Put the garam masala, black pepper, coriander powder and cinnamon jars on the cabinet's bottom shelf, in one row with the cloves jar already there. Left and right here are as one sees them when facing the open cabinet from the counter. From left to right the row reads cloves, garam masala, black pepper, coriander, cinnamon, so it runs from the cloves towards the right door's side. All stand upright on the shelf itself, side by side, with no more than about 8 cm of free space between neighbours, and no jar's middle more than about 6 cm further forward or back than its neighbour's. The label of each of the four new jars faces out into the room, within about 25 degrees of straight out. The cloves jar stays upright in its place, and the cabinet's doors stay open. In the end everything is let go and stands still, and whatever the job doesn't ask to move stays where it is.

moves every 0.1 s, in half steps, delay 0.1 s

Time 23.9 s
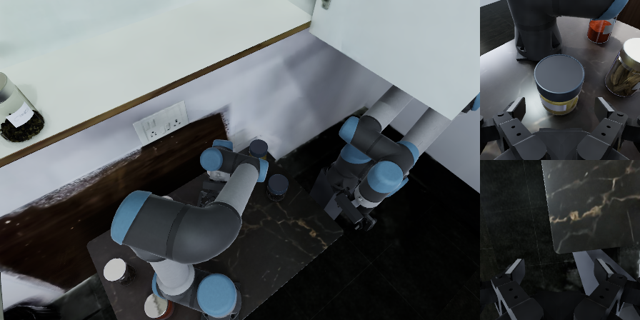C557 R595729337499600500451500587085 L477755342490565425401500513085

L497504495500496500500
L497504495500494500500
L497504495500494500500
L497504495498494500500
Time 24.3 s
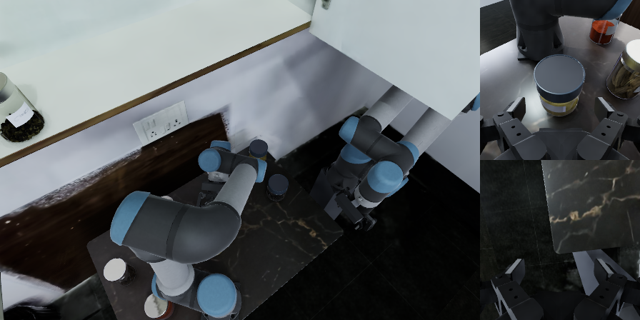C557 R595729337499600500451500587085 L476756341492565424401500511085

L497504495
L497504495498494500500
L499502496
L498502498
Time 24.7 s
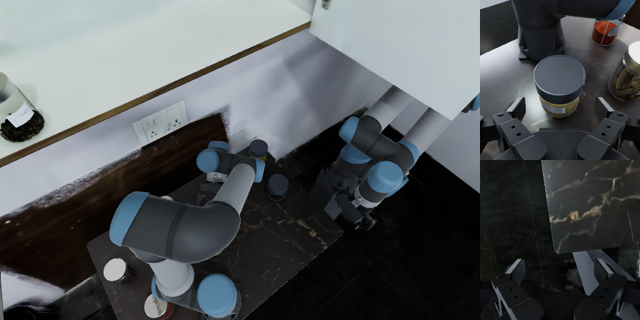C557 R595729337499600500451500587085 L476756340494564424400500508085

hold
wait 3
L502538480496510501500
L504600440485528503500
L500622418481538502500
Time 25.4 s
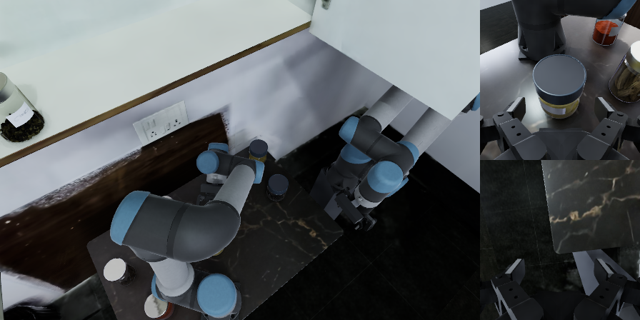C557 R595729337499600500451500587085 L476763337489562422401500514085

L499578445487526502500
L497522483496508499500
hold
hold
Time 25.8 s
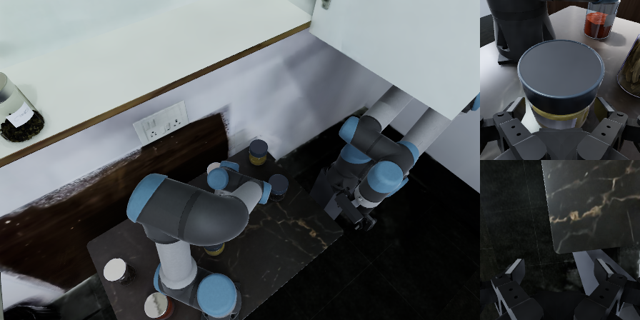C557 R595729337499600500451500587085 L475772329480557420403500524085

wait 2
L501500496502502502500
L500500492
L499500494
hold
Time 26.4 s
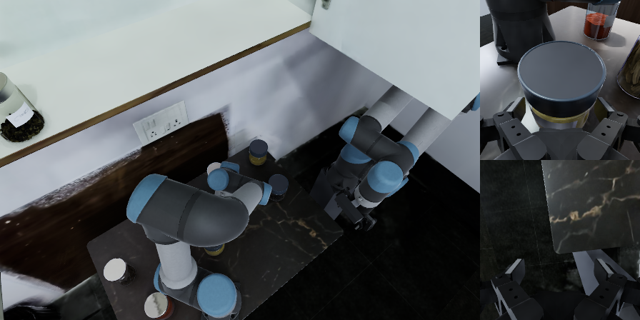C557 R595729337499600500451500587085 L475773328479557421403499525085

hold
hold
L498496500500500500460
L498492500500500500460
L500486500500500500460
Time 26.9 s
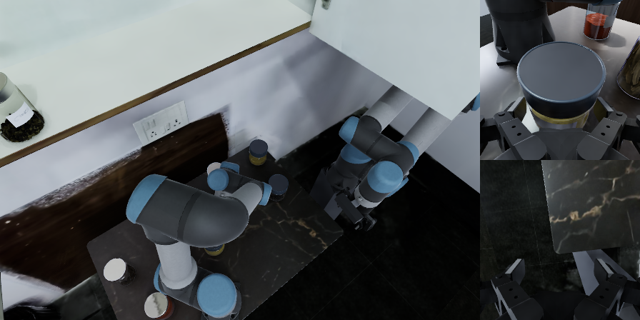C557 R595729337499600500451500587085 L475772328479557421403499525079

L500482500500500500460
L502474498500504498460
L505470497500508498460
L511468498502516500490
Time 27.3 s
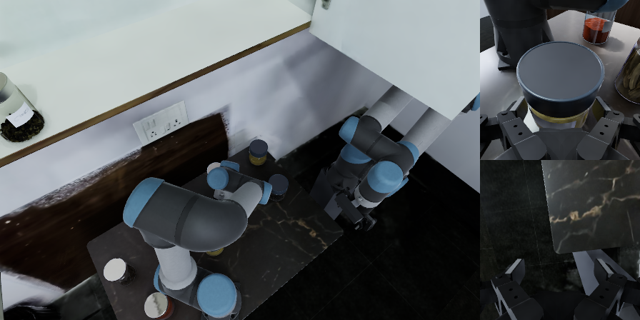C557 R595729337499600500451500587085 L475768328478557421404500527079

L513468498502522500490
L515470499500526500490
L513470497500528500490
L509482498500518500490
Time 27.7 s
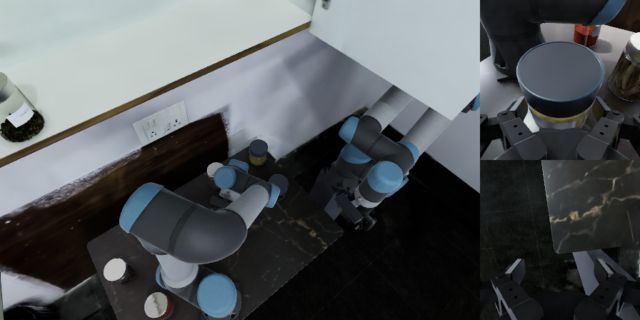C557 R595729337499600500451500587085 L478763327466557425409500541079

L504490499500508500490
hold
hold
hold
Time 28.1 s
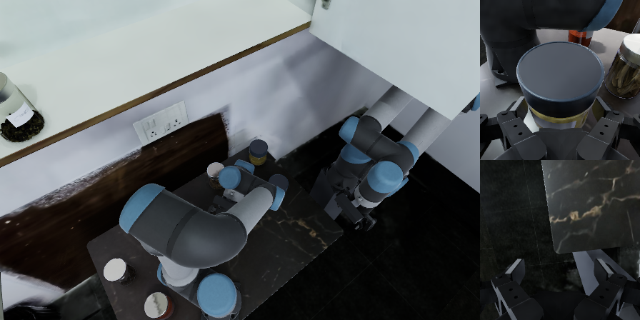C557 R595729337499600500451500587085 L478762327464557426410500544079

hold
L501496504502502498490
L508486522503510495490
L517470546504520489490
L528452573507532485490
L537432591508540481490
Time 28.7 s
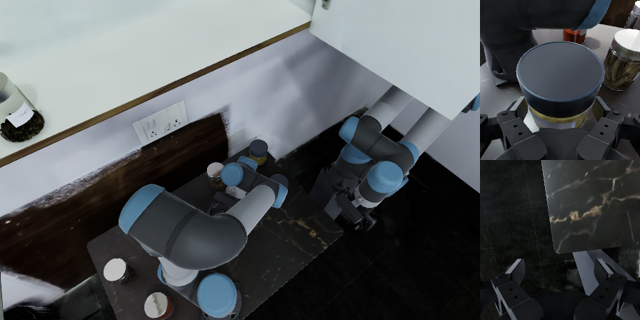C557 R595729337499600500451500587085 L481757334460561432415503553079

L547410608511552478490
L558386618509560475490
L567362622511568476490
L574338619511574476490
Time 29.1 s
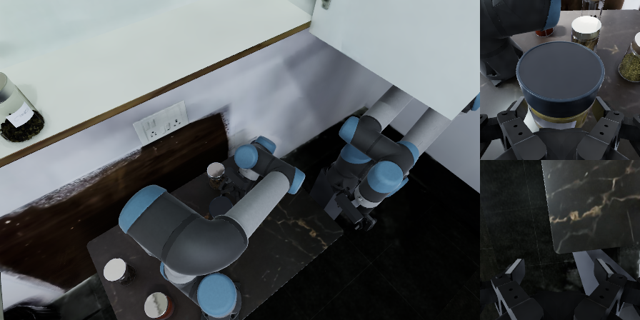C557 R595729337499600500451500587085 L490738354448571452440510579079

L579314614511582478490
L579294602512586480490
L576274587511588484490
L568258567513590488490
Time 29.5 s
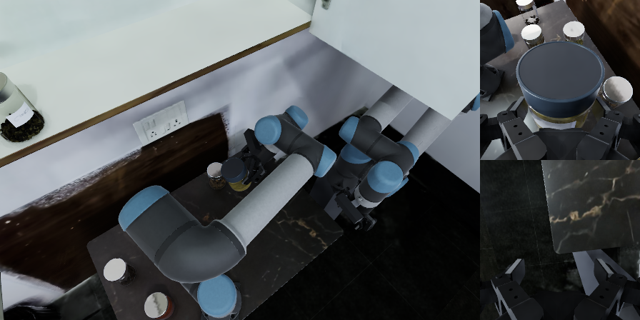C557 R595729337499600500451500587085 L504703374442580487490508599079

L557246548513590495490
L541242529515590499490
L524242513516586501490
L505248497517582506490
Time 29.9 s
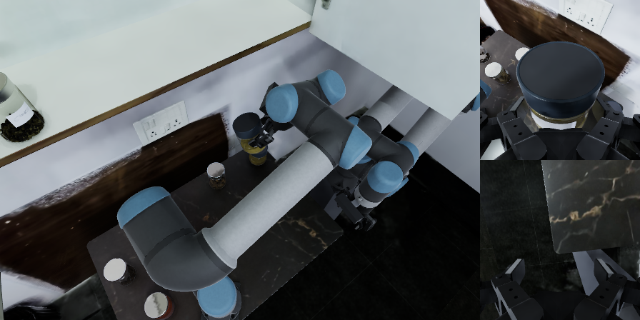C557 R595729337499600500451500587085 L513656381447581526545500589079

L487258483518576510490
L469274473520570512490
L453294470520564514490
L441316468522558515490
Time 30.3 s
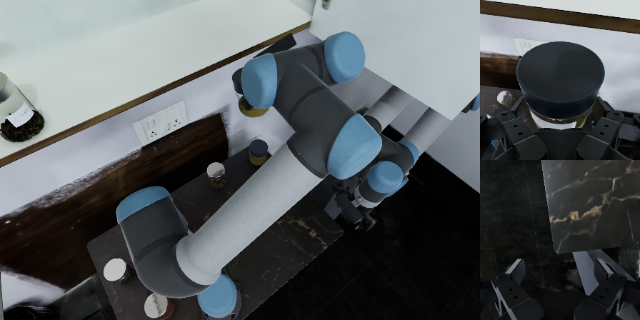C557 R595729337499600500451500587085 L509615377461573557580496560079

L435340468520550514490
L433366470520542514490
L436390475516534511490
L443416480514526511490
